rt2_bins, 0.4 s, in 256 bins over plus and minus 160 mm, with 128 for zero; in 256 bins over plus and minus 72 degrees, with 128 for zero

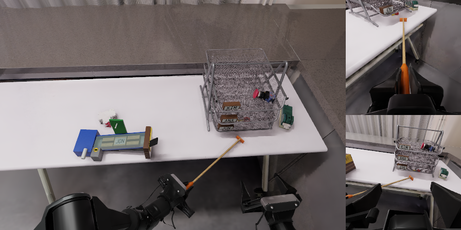R 185 -282 159, 97 7 -22, 10 -99 13, 100. L 210 -74 36, 53 -67 -52, -78 -63 2, 16. Camera 7 -2 773, 57 -4 -82, -4 -100 1

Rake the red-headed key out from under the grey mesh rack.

0 128 128 128 128 128 128 0 128 129 127 128 128 128 255
